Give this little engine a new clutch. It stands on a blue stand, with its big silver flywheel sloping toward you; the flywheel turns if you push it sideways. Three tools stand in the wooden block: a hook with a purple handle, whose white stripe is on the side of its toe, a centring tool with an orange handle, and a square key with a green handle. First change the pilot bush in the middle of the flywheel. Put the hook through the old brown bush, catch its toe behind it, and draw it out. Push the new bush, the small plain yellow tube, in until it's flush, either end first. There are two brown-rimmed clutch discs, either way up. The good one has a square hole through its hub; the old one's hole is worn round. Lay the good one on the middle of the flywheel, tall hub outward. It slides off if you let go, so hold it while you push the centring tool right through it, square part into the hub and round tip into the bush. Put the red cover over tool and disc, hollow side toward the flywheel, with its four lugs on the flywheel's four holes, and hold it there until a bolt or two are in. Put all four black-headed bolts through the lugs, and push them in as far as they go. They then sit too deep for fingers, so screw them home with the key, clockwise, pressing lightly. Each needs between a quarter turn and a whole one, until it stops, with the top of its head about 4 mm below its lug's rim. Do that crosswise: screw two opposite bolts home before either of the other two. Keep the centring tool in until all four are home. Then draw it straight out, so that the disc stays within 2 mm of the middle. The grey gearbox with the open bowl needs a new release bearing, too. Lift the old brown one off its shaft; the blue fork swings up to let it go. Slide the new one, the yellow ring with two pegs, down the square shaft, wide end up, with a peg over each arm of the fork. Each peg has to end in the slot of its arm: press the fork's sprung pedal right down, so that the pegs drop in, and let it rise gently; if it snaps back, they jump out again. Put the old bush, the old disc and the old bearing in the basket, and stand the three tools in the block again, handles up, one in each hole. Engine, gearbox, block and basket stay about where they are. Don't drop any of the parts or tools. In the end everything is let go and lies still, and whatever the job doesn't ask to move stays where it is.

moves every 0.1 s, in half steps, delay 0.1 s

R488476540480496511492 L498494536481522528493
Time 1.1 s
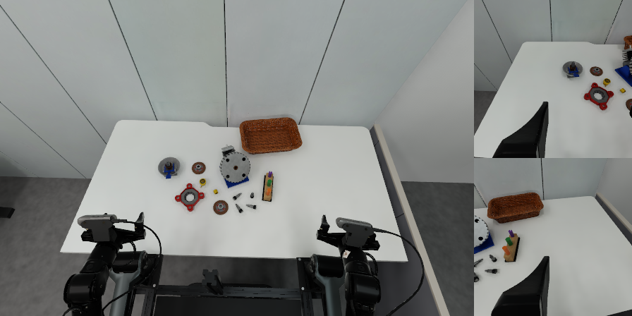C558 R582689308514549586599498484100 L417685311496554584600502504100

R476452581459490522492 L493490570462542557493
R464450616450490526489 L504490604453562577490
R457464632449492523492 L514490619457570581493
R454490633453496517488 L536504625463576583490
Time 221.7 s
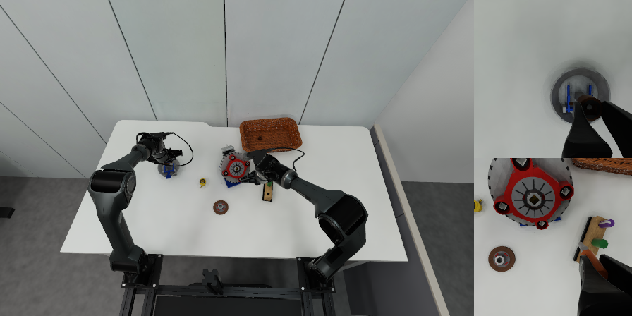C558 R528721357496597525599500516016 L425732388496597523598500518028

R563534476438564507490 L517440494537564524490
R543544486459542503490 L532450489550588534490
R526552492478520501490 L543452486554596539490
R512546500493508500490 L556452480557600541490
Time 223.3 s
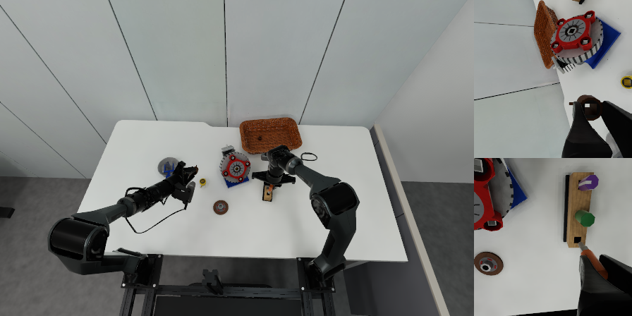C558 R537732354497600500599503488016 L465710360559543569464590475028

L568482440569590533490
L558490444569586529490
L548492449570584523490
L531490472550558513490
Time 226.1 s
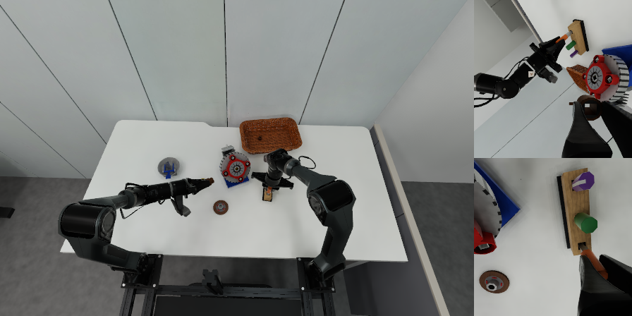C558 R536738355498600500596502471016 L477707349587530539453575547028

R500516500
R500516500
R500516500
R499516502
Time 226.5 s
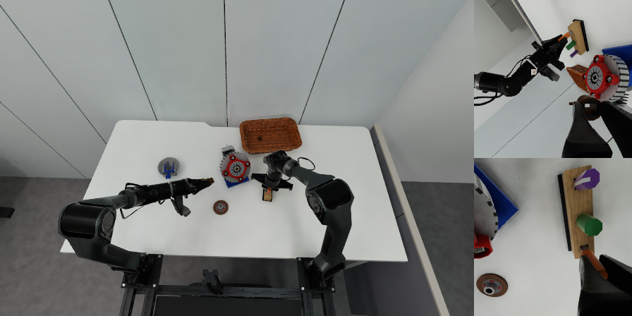C558 R536740354497600500596503471016 L477707349587530539453575547028

R499518502
R499516502
R500510500
R500504500
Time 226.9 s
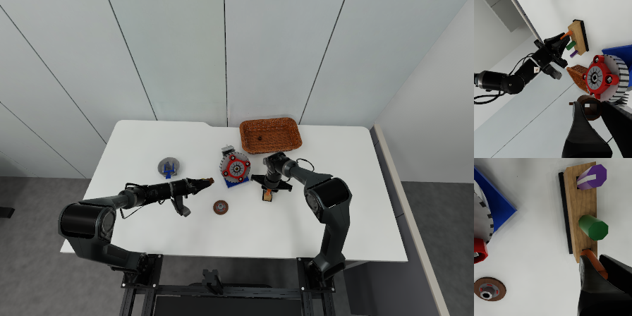C558 R536743354497600500596503471016 L477707349587530539453575547028

hold
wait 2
R500500500501498498514
R500500500501498498514
R500500500500500500511
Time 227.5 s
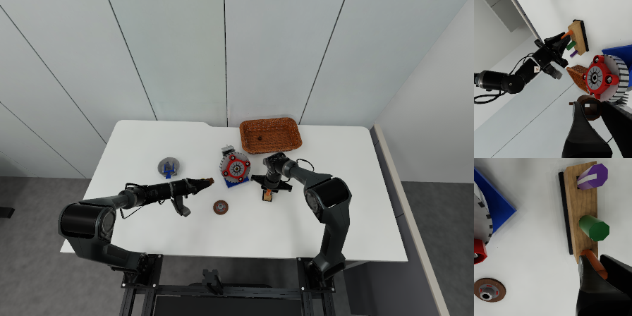C558 R536743354497600500596503471029 L477707349587530539453575547028

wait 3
R498464499
R495426497500498500500
R472404497497510524500
R449398496494522550500
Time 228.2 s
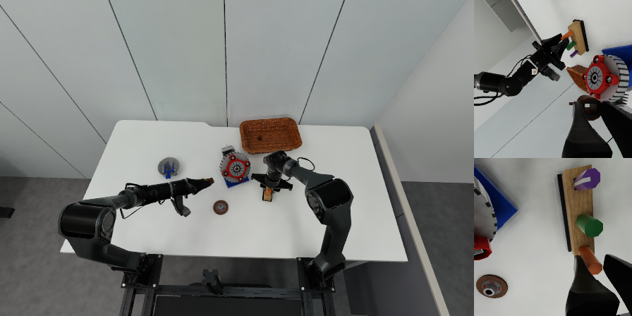C558 R535736355496600501595504470029 L477707349587530539453575547028

R418412494490526568500
R400422492489524575500
R387420492489518575506
R384414492490516573506
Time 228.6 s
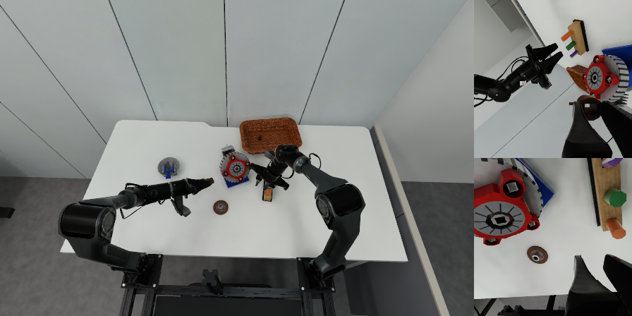C558 R521724354459591497582535455032 L477707349587530539453575547028

R384414492488512572500
R387416492487510569500
R391424492487510566500
R395432489483510564500
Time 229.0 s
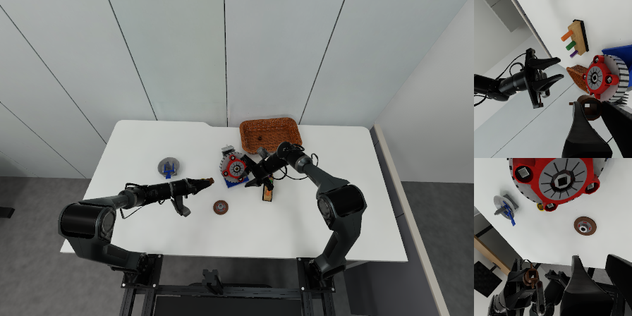C558 R503711354428570497559559445034 L477707349587530539453575547028

R404446490479512560505
R410454491476512558505
R429472495484508539500
R442488496491504523500
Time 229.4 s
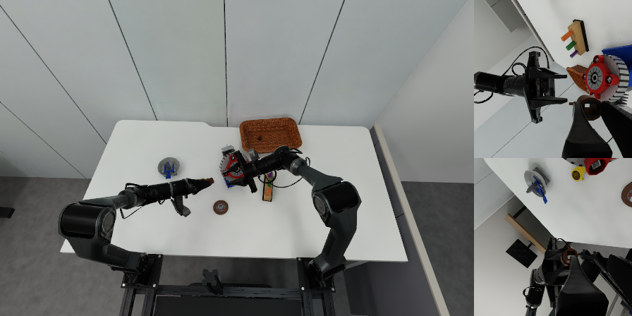C558 R489705353411546498536565433039 L477707349587530539453575547028

R465494496498500511500
R482494499501500505500
R492492502
R493490500
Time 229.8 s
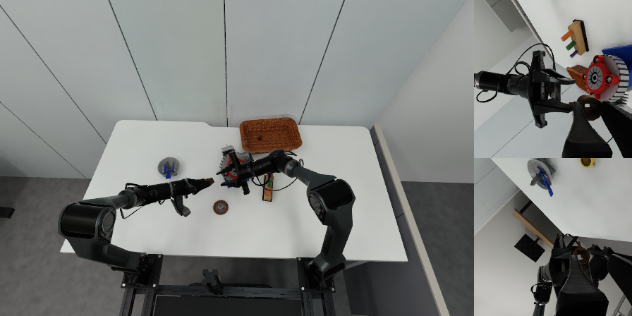C558 R486705353410544497534565432039 L477707349587530539453575547028

R493490500
R493490500
R496492500
R497494501
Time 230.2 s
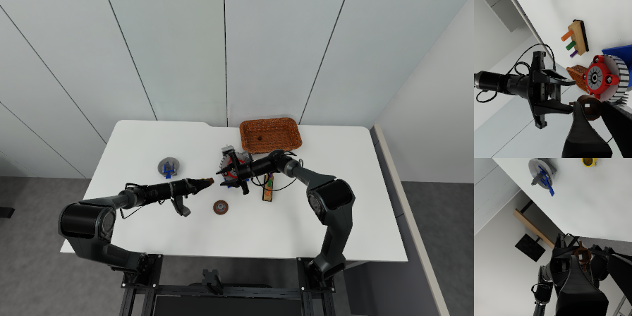C558 R485705353410543498533566432039 L477707349587530539453575547028

R497494501
R498496499
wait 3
R493502500501498503500
R487506499
